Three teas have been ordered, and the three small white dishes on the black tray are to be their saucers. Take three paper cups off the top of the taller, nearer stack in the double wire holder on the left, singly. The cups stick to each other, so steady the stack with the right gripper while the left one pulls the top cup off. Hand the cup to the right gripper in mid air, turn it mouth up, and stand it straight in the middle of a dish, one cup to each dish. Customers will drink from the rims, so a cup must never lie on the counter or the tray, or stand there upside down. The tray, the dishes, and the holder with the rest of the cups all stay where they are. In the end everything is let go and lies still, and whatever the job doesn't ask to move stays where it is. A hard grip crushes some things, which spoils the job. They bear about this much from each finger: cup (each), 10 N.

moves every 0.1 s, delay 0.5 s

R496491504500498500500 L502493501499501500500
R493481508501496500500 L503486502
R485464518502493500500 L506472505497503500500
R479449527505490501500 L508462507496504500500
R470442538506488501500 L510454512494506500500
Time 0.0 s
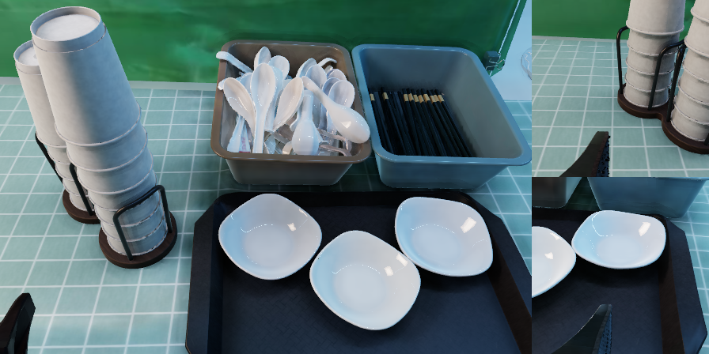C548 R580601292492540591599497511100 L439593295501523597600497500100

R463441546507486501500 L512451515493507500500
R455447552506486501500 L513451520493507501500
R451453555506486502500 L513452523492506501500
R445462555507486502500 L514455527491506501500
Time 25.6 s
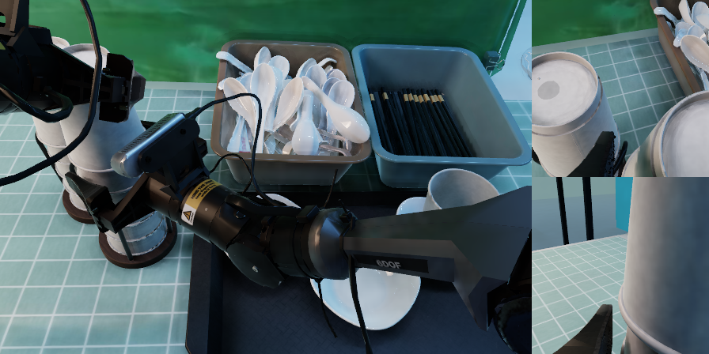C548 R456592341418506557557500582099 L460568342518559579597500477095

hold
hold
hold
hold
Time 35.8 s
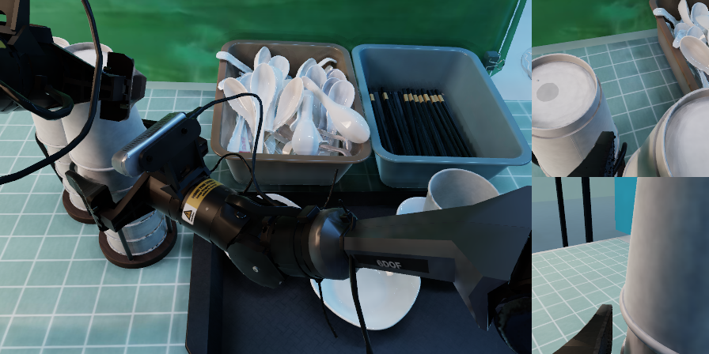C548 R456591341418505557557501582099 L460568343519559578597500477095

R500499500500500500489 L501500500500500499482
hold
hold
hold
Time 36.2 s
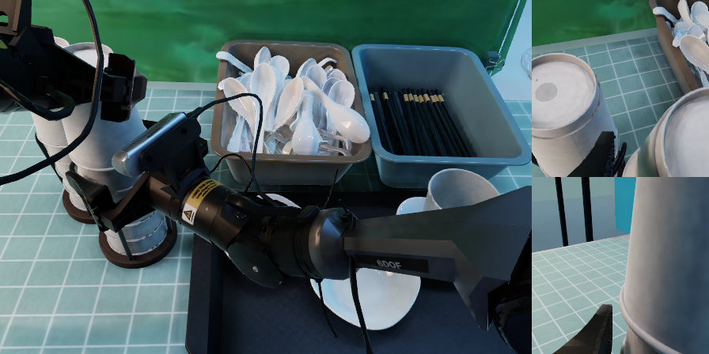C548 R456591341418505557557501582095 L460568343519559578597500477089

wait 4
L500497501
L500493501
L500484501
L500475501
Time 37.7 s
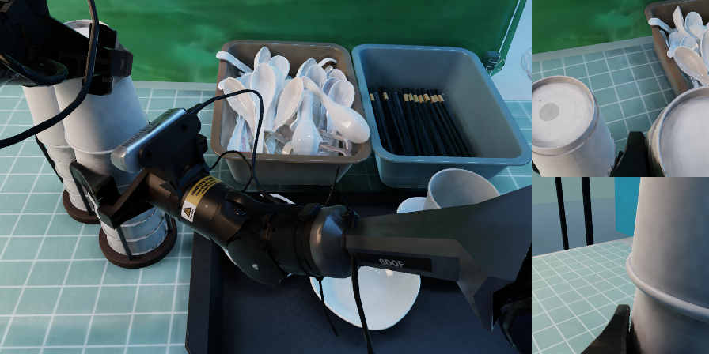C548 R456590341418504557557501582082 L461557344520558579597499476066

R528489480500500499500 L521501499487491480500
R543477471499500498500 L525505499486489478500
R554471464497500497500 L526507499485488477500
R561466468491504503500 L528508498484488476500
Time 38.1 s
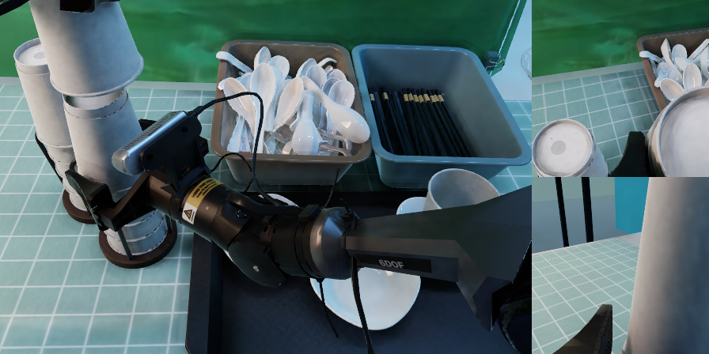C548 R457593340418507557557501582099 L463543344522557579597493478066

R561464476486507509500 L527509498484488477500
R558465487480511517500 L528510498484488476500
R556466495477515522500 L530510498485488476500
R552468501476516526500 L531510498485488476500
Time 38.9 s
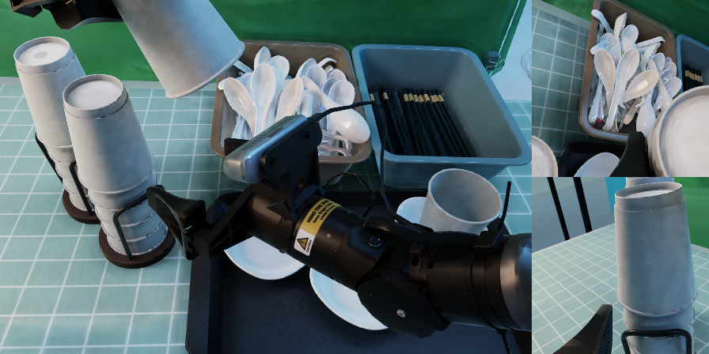C548 R488578325423513562563523574099 L481546345535564568582444511066

R542477503479514532500 L531509500487488475500
R542480502480513533500 L530511500485488476500
R542482500480512533500 L529512500485489476500
R542484499481511534500 L528512499485489476500
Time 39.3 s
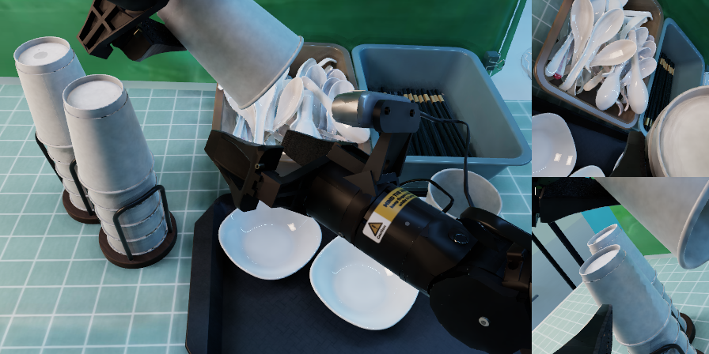C548 R501569326430509571563555555099 L491549346543565563564429529066

R542485498482511534500 L527512499484488477500
R537489498484510530500 L523510499486489480500
R532492498487508526500 L519509498488491483500
R524496498491506519500 L513507498491494488500
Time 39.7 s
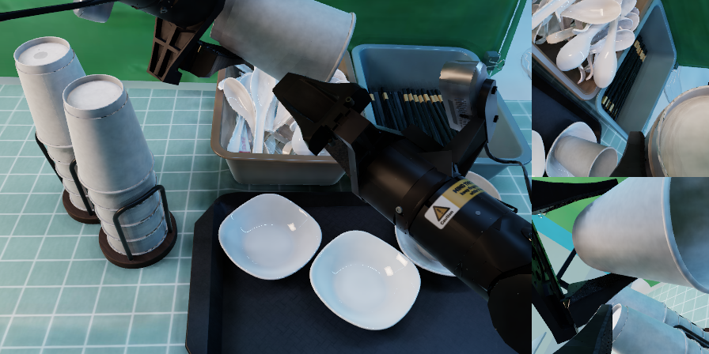C548 R515561327441503581541587526099 L502552347553560560534420550066

R518497498493504514500 L509505498494496492500
R511498498496502508500 L505503498496498496500
R507499499498502504500 L502502498
R504500499 L500501499
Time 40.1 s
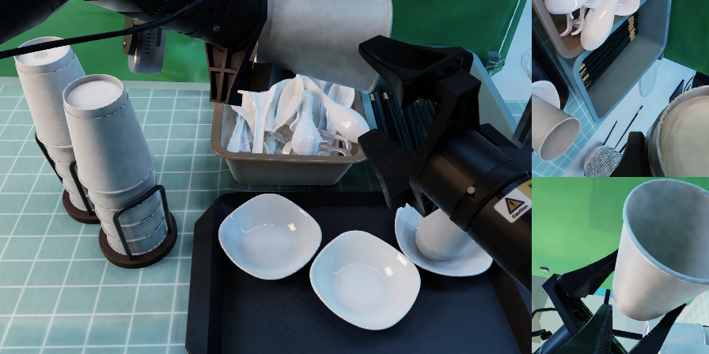C548 R527557327451500587511599506099 L509555347559555559507424564066

R503500499
R502500499
R502499499
R502499499
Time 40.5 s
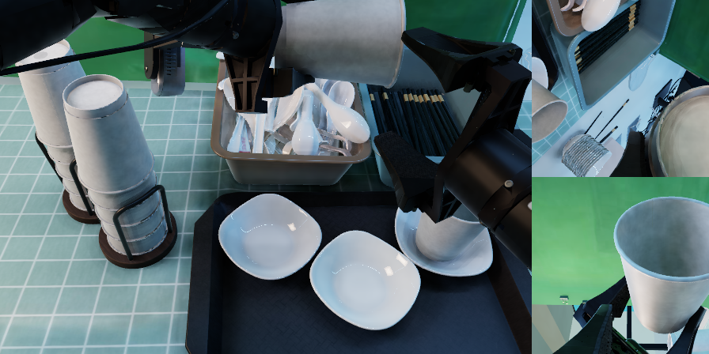C548 R531556327453500588500600500099 L512556347561554558499427568066

hold
hold
hold
hold
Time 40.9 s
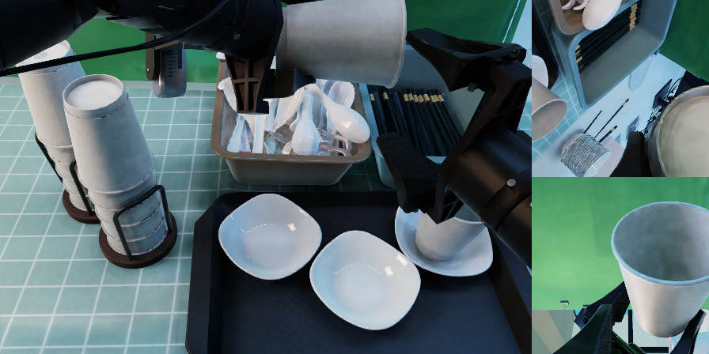C548 R532557327454500589499600499099 L512556347561554558499427569066

R494497510501500497500
R489494519501501494500
R481493535501501494500
R475495546500500494500
R477500545499500497500
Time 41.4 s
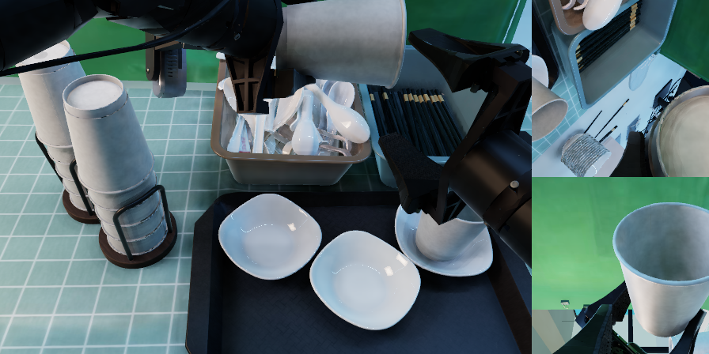C548 R532556327454500589499600499099 L512556347561554558499427569066

R480503538
R487504527
R491503519
R495502512
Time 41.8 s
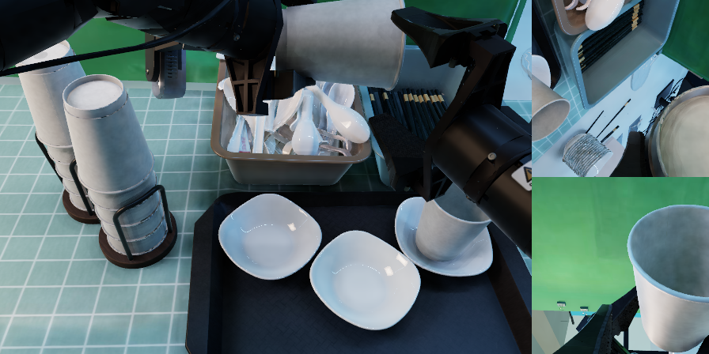C548 R527554335455501590504600501099 L512556347561555558499428569066

R497501507
R498501505
R498501505
R498501505
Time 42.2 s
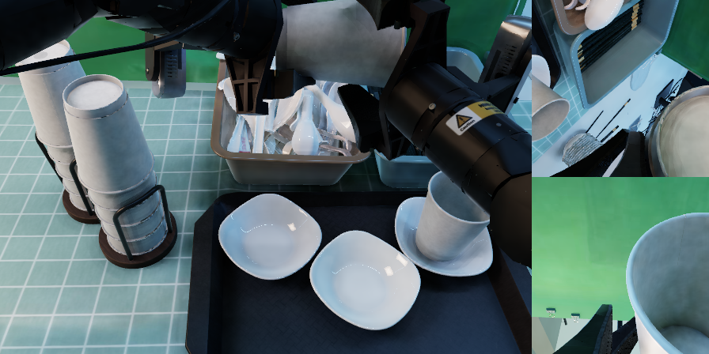C548 R523555344455502589505600500099 L512556347561554558499428569066

R498502505
R499502503
R499501502
hold
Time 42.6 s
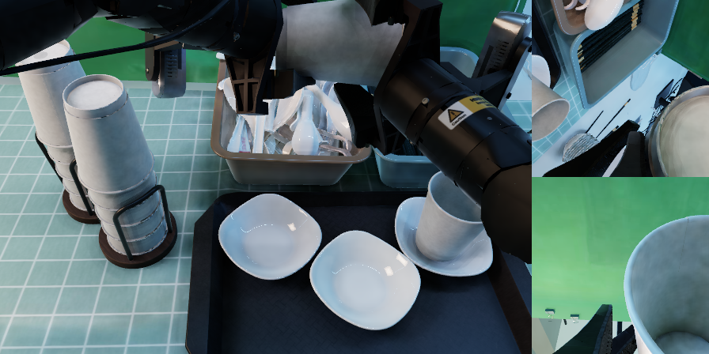C548 R522555345455502589505600500099 L512556347561554558499428569066

hold
R500500500500500500476
R501500500500500500476
R500500500500500500487
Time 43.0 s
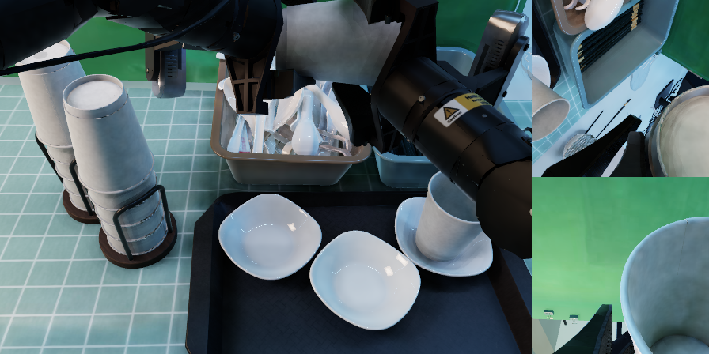C548 R522555346455503589505600500099 L512556347561554558499428569066

hold
hold
hold
hold
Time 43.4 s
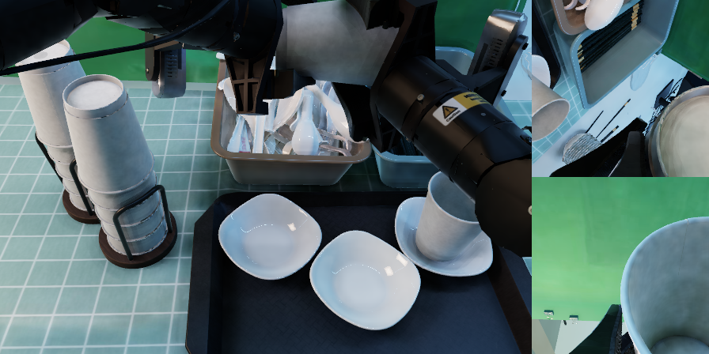C548 R522555346455503589505600500078 L512556347561554558499428569066

hold
hold
hold
L500500500500500500529
L500500500500500500529
L500500500500500500517
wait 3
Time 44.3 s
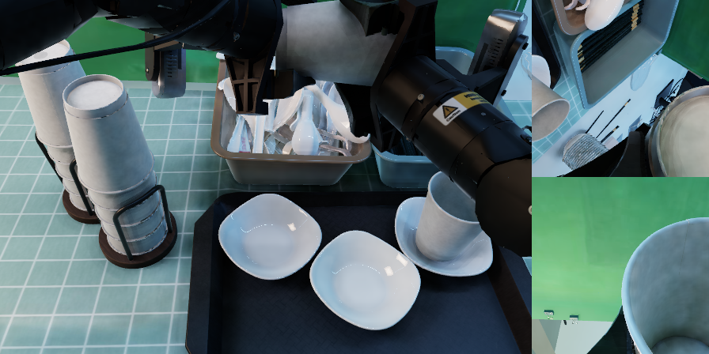C548 R522555346455503589505600500078 L512556347561554558499428569078

hold
L497497497
L493493494
R498503500501499497500 L482484483501500501500
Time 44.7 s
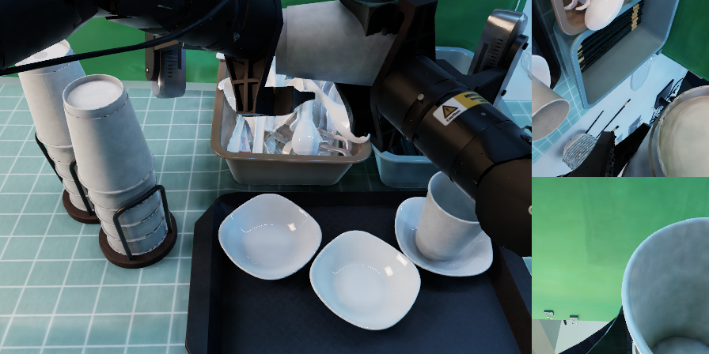C548 R522555346455503589505600500078 L512556347561554558499428569094

R496506499502498493500 L472476473
R490513499504496485500 L463481468506505511500
R486520498506494477500 L460490467511509520500
R481529496508491469500 L462503472516513529500
R477535494510489464500 L465510477518515533500
R476540492512487461500 L467514483518516535500
R477542491512486460500 L468515486518516536500
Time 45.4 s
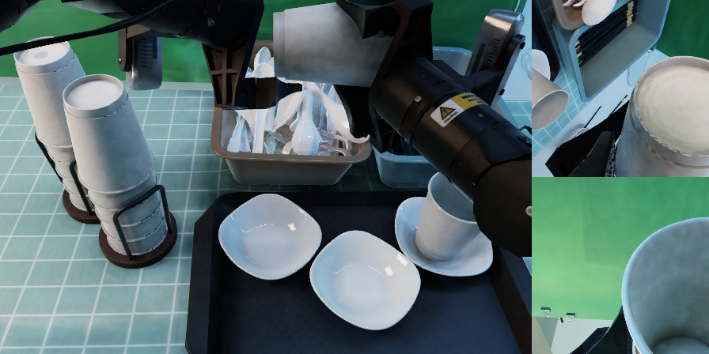C548 R521556346454504589511599502078 L505548340561553559501425567094

R478544489513485460500 L468515489518517536500
R479544489513484460500 L467515491518517536500
R481546488513483461500 L466515493518518536500
R483546487513483461500 L464516496518518535500
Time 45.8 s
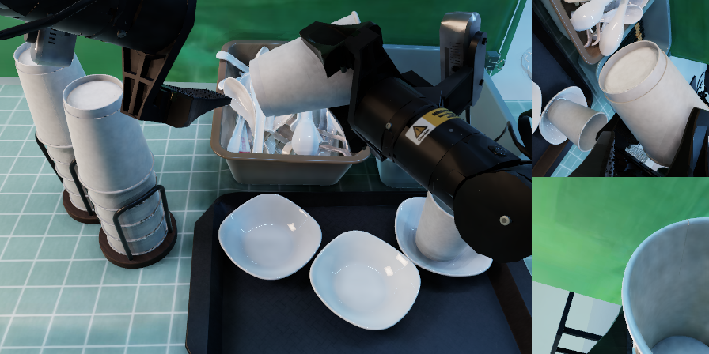C548 R515564346449511585539591512078 L495548332553559561530420551094

R486548487514482462500 L461518499518517535500
R489550488514482462500 L460518501519518535500
R493546491512484467500 L459517503519517534500
R496541493510487472500 L459517504519517533500
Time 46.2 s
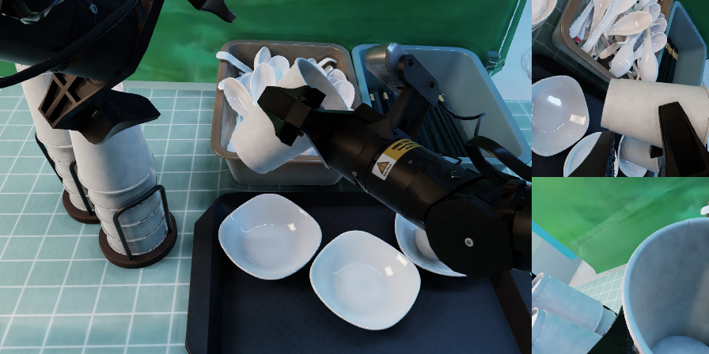C548 R508577343442523578570564533078 L485552328541564565567431526094

R499531495507491480500 L464515504517514528500
R500523496505493485500 L470513503514511524500
R500514496502496492500 L480509501510508517500
R500508497501498496500 L486506500507505512500
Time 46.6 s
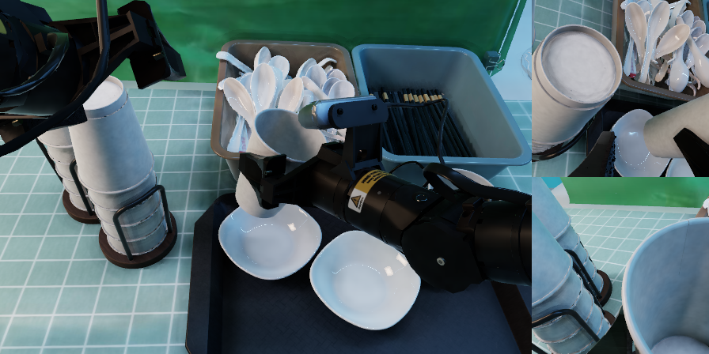C548 R504592340440536571580525555078 L472558326529566569591459500094

R500504497 L493503500504503506500
R500503497 L497501501503501502500
R500502497
R500502497
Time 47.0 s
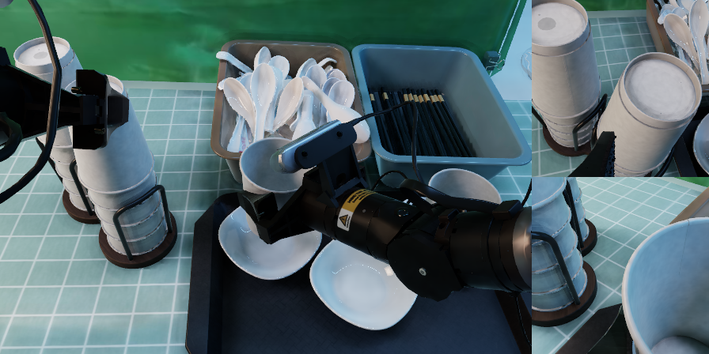C548 R503601339441544568577503564078 L459564327520562576598493481094

R500502497
hold
hold
hold
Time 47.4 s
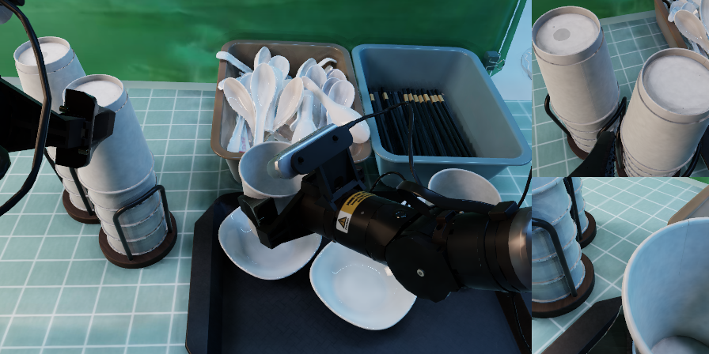C548 R503602339442545568576500565078 L457565327517560578597502476094

R500498501
hold
hold
hold
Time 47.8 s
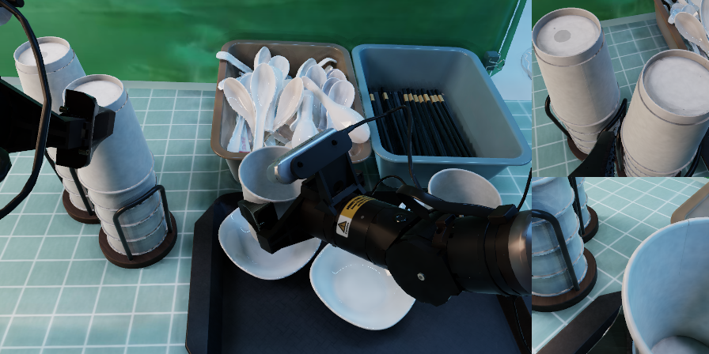C548 R503603338442546567575500566078 L457566327518560578597502477094

hold
R499505500499500500500
R499512500
R498520500498501500500
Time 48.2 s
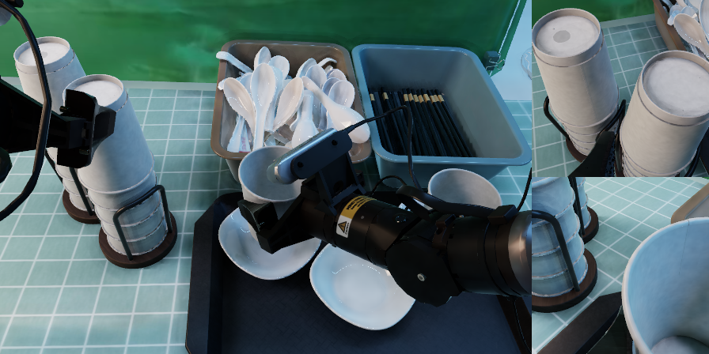C548 R503603338441545567575500566078 L457566327518559579597501477094

R498525500
R498522500
R499517500
R500511500
R500508500
R500505500
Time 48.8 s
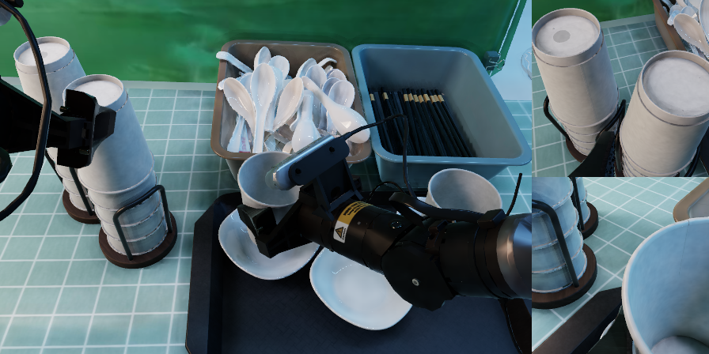C548 R503606338442546567576500565078 L457566327518559579597501477094

R500503500
R500502499
R500502499
R500502499
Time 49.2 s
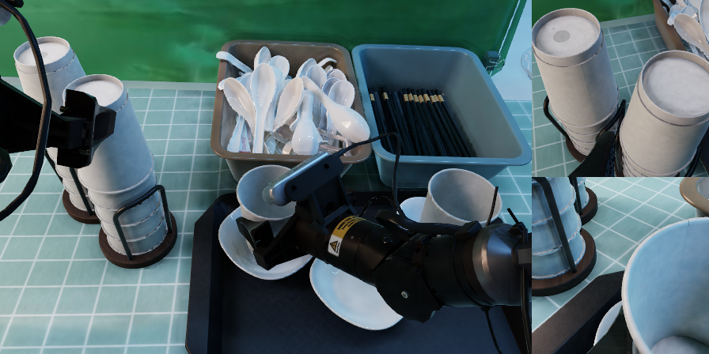C548 R502612338442546567576500565078 L457566327518559579597501477094

hold
hold
hold
hold
hold
